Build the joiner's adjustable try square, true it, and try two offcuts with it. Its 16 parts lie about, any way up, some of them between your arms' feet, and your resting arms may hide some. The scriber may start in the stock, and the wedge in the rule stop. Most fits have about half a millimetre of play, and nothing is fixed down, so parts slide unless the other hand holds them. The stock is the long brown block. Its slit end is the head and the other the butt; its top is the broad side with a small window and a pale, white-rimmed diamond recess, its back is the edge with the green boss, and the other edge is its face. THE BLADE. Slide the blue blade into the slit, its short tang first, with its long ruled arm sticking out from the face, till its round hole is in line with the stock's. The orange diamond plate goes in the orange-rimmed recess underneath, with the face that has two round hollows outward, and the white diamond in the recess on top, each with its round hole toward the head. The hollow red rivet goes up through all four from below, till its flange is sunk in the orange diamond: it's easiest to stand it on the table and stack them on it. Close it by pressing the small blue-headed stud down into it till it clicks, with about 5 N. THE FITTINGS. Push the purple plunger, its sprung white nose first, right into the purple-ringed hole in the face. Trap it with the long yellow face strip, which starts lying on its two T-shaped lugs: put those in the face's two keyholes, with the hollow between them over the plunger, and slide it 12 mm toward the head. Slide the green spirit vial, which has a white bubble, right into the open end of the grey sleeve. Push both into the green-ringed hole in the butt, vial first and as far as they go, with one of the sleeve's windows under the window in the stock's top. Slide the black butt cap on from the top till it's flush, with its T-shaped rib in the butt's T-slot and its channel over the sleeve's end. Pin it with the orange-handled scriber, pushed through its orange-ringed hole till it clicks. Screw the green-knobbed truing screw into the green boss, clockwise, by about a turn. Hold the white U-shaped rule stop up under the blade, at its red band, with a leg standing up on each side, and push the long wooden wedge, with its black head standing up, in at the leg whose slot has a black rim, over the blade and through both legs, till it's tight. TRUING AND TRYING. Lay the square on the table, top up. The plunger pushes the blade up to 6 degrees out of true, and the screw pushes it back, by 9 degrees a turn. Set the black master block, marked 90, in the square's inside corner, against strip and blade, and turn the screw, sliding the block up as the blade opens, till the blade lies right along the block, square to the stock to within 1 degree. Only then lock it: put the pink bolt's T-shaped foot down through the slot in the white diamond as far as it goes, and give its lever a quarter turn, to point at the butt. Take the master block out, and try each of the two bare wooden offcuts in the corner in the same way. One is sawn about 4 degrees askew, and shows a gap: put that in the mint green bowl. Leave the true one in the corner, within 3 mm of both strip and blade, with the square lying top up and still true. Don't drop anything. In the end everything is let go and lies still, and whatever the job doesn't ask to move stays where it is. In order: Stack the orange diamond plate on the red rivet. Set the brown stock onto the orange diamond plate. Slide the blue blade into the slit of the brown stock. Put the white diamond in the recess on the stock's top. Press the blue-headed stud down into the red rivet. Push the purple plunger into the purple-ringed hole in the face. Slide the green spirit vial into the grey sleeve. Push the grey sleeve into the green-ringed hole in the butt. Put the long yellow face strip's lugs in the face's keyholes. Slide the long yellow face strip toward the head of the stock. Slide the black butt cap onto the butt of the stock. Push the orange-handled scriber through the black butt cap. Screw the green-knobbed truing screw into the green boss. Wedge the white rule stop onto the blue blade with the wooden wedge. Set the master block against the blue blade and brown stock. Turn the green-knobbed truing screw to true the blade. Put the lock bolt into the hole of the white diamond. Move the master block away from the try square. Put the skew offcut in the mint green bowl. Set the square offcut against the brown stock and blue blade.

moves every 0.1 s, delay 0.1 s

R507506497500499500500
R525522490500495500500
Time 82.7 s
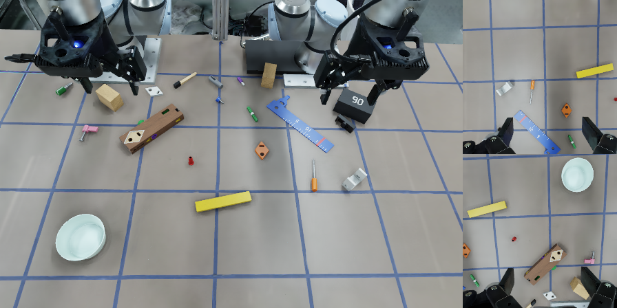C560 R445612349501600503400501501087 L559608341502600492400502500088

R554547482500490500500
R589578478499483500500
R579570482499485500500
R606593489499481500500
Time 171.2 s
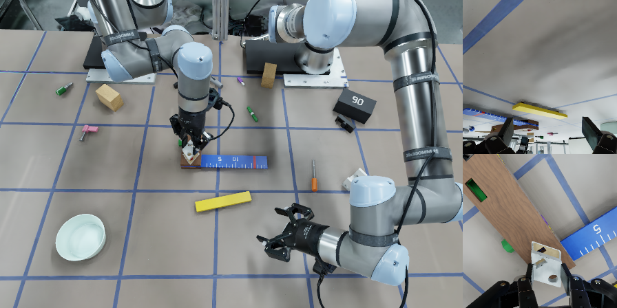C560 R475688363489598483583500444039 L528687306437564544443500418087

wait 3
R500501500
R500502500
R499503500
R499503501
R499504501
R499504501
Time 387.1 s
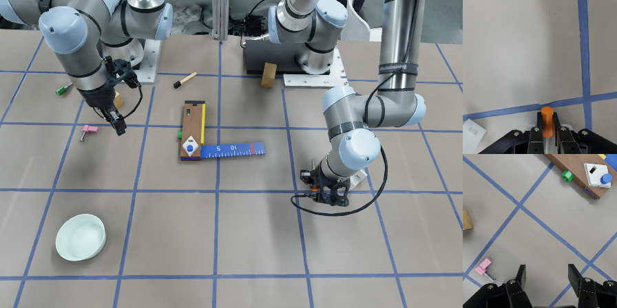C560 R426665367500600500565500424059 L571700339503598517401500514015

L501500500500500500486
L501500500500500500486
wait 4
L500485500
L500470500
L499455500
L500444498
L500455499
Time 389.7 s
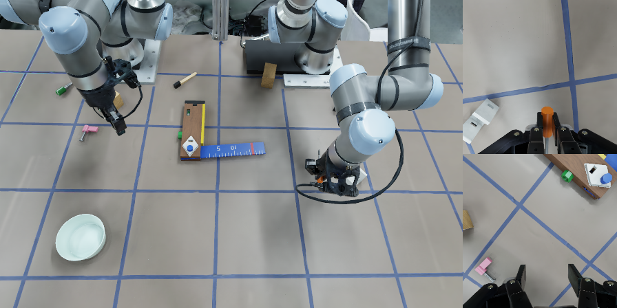C560 R426665367500600500565500424059 L570684340503599517401500517014

L409493551499544499490
L390492570499556499490
L411493560499546499490
L405493576499553499490
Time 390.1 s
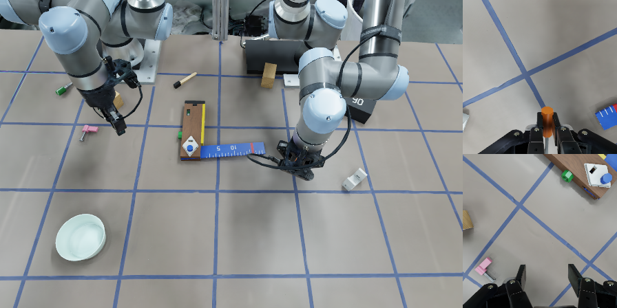C560 R426665367500600500565500424059 L550683350509599514412501548014

L403493592499560499490
L423495578499549499490
L420494596499558498490
L422495611500564497490
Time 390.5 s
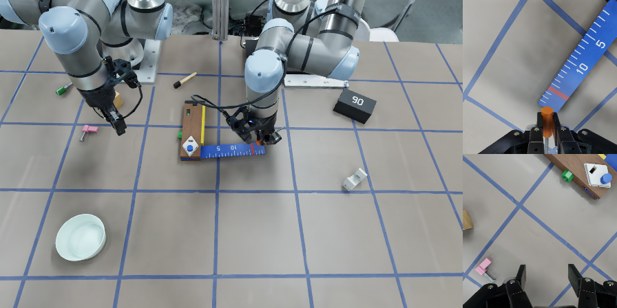C560 R426665367500600500565500424059 L528681370514599508442502581014

L440496591500552498490
L442497606500559497490
L450497615500562497490
L463498593499550497490
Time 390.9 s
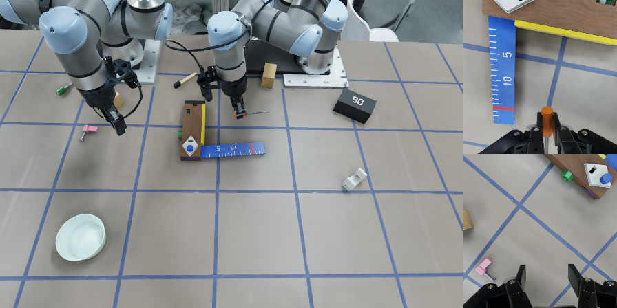C560 R426665367500600500565500424059 L510680397518598498492503600014

L469499601499554497490
L477500603499555496490
L484500605499557496490
L490501600499554496490
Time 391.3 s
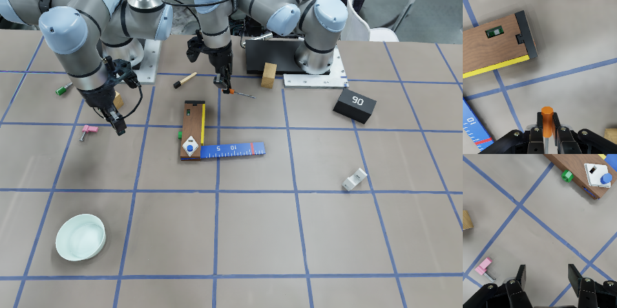C560 R426665367500600500565500424059 L502679422518598489538504593014

L496501585499547496490
L500502563499535497490
L502502541499523498490
L502502523500513499490
